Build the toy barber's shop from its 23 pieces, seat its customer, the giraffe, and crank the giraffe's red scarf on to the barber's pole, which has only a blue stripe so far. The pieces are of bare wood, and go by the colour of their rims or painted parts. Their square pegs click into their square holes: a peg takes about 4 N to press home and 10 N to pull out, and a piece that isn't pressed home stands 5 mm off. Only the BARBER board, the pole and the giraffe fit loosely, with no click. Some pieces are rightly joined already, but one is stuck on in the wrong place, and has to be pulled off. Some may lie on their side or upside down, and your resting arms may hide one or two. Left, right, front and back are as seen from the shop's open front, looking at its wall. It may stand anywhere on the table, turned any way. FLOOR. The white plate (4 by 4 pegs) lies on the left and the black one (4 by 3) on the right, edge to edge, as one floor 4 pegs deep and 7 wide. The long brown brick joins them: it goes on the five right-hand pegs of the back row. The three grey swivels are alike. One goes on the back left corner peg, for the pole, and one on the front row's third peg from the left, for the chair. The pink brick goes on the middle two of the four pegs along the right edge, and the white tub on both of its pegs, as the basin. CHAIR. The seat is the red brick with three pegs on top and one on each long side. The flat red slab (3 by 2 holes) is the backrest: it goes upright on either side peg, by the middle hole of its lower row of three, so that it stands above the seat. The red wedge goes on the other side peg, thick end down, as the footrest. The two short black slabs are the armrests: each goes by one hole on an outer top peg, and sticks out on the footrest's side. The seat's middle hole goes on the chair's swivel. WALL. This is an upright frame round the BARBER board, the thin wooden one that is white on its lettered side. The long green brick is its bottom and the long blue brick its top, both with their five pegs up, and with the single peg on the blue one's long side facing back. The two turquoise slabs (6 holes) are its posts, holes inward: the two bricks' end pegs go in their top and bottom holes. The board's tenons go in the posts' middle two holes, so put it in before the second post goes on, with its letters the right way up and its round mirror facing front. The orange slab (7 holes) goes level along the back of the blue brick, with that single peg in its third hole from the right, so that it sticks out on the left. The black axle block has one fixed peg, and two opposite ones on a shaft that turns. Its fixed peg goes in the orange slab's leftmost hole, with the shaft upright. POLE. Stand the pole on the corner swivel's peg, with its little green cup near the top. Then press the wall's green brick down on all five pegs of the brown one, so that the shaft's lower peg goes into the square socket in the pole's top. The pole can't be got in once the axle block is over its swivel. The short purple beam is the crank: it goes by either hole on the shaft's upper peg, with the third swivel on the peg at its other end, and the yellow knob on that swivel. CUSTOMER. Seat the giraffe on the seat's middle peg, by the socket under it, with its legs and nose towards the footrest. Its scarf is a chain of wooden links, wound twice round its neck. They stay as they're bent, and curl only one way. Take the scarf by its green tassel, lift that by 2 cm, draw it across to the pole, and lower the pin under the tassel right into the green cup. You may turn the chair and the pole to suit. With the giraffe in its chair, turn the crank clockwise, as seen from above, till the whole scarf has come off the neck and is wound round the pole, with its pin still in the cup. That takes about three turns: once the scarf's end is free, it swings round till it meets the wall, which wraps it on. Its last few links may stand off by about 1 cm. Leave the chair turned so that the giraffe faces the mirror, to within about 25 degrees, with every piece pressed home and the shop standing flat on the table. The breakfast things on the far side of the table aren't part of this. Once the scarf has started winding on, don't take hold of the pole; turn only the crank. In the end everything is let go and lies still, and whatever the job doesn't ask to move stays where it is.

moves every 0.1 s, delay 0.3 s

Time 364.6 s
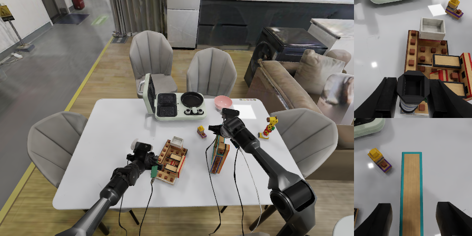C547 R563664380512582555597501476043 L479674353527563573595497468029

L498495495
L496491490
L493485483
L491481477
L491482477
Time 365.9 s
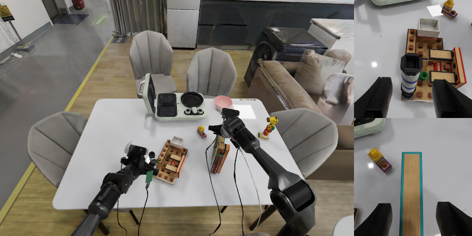C547 R563664380512582555597501476043 L477667344527563573594497467039

hold
hold
hold
hold
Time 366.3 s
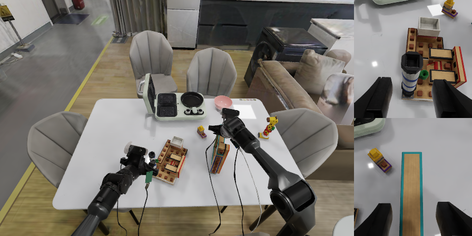C547 R563664380512582555597501476043 L476667344527563573595497467039

R506494489 L503495499501503503512
R512489478501499500500 L505490498503506506512
R516485468501498501500 L507484497505509509516
R518484463502497501500 L509481496506511510511
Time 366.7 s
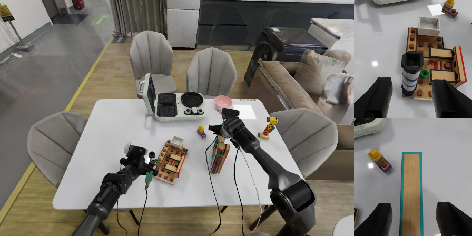C547 R563664379513582555597501476043 L476667343527563573595497467042

R518486464502497501500 L509481496506511510505
R521492466 L508481496507512511512
R524496468502499501500 L508481495507512512512
R524499471 L508481495507512512505
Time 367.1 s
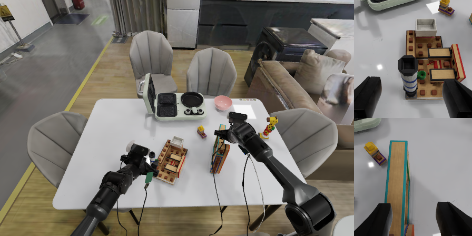C547 R568660369511582557598502478043 L478663342527563573592506460061

R528502476502501501500 L508483496507511512500
R532505480502501501500 L508486498507511513500
R533508484502502501500 L508488498506511513500
R535509487502503501500 L509492500505511513500
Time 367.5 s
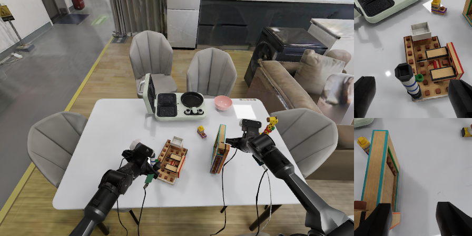C547 R578656356510580560598503479043 L480656341529562573584521449072

R536510489503504500500 L509497502504511513500
R537511490503504500500 L510500504503511513500
R524509496502502500500 L508503504502508510500
R523509495503503500500 L509505504502508510500
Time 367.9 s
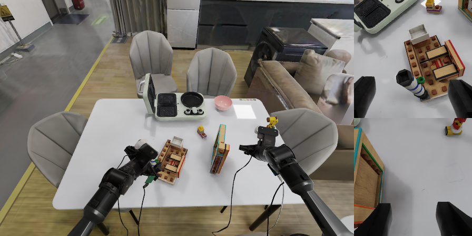C547 R590657350512578562597504475043 L482653340529562573575533443072

R526510491504504500500 L511506505502509512500
R533511488505506500500 L512507506502510513500
R523509494504504500500 L510505505502507510500
R522508493504505499500 L509505505502508510500
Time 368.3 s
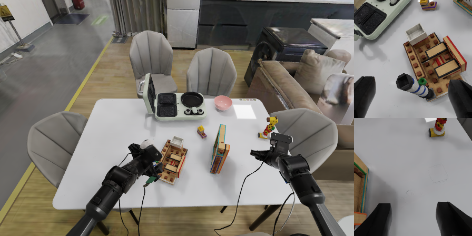C547 R602659345518574564595503470043 L484654341529563572564543436072

R525509489505506498500 L510505505502509511500
R531511484506508498500 L512506505502510513500
R522509491505505499500 L510505504502508511500
R521508491505506498500 L510505504502508511500
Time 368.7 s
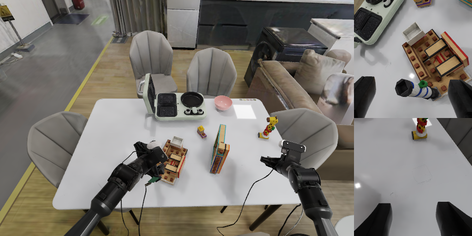C547 R612661339525570567593501463043 L487655342528565571554550432072

R524509487506508497500 L511506504503509512500
R527510483507510497500 L512506504503510513500
R527510482507510496500 L514507505504513516500
R526509482507510495500 L516507506505515518500
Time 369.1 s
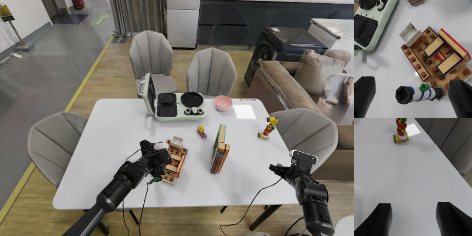C547 R620663333533566568590499457043 L489657343527567569543556429072

R518506492505507497500 L518508505505516520500
R510503502504503500500 L519508505506516520500
R506501508503501502500 L519508504506516520500
R505500510503501503500 L518507504507516520500
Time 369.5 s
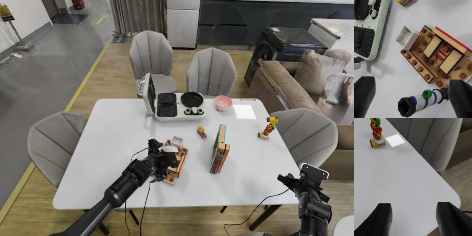C547 R628666324545559567585495447043 L494659344526569568523564427072

R504501510503501503500 L518506504507516520500
R504501510503501503500 L518506503507516520500
R503500508503501503500 L519505502507516520500
R502502506501501503500 L519505502508516520500
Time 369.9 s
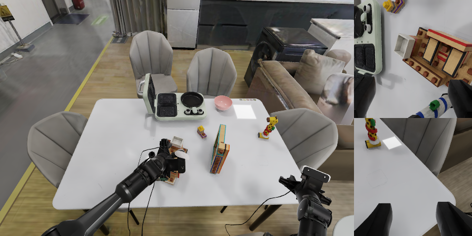C547 R629666323547557567584494446043 L501662346524570567493570429072

R502502503 L519504502508516520500
R501500502 L518504501509516521500
R501498501 L519503500509516521500
R500498501 L519503500509516520500
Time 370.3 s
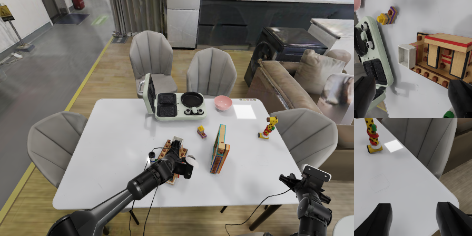C547 R629667324546557568583498445043 L508665347523570567467571437072

R500498500 L519502500510515520500
L518502499510515520500
L518501498511515520500
L518500498511515520500
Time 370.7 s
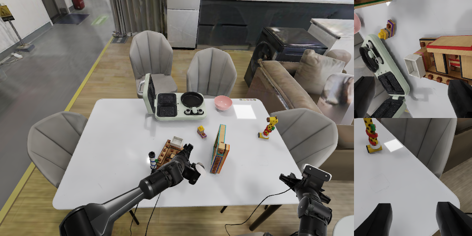C547 R630666325546557568583498444043 L515667347522570568446567449072

L519499498512515520500
L518498497512515520500
L519498497513515519500
L519497497513514519500
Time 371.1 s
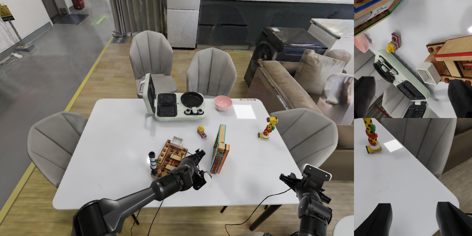C547 R630666325547557568583498445043 L524669346522568570426558466072

L521500498513514520500
L523502500514513520500
L524507503514512521500
L526510505514512521500
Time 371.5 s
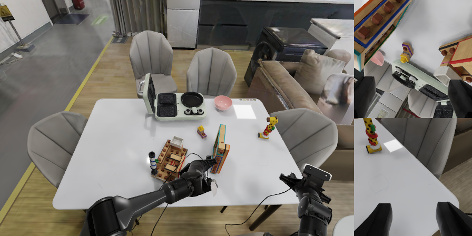C547 R630666325547557568583498445043 L533672344524566572412546487072

L514502505511507515500
L513502504511507515500
L514501505512507514500
L513499504512506513500
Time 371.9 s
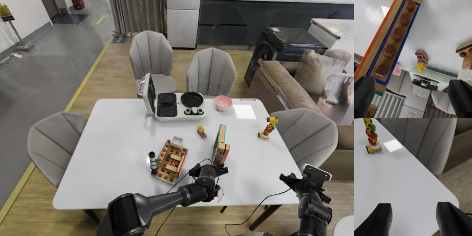C547 R630666325547557568583498445043 L545680345523564573404527508072

L510499505511505512500
L508495506510504510500
L505492507510503509500
L503489506510502507500
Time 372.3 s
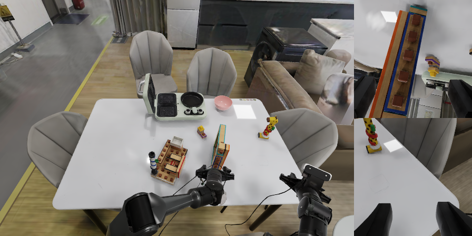C547 R630666325547557568583498445043 L551686345524563574403516517072

L500486506509501506500
L498484507508501505500
L497483508508500504500
L497483509508500504500
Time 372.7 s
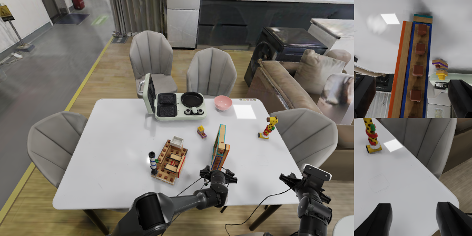C547 R630666325547557568583498445043 L556692346523563574403508523072

L496483510508499504500
L495482510508499503500
L493480509508498503500
L492477509508498502500
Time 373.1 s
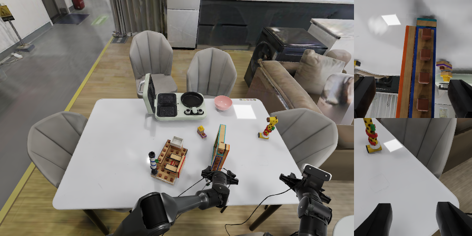C547 R630666325547557568583498445043 L558694346524563574404506526072

L491476508507497502500
L490475508507497501500
L490475508507497501500
L489476508507497502500
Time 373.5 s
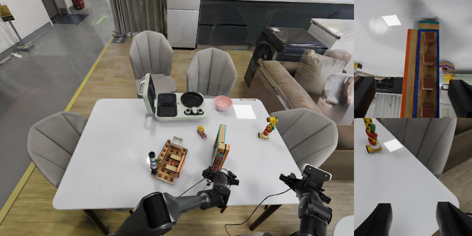C547 R630666325547557568583498445043 L559695347524563574404504527072

L489478507506497501500
L491482505505497501500
L494489503503498500500
L496496501
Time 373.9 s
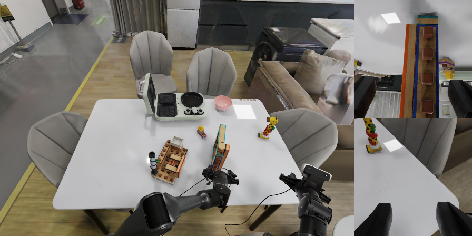C547 R630666325547557568583498445043 L558693348523561576404503527072

hold
hold
L500502499
L500502500
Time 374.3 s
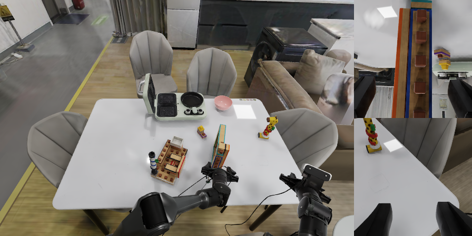C547 R630666325547557568583498445043 L557689349522558579403501525072

hold
L502505505
L503509510
L505514517500499501500
L508517520
L509516518
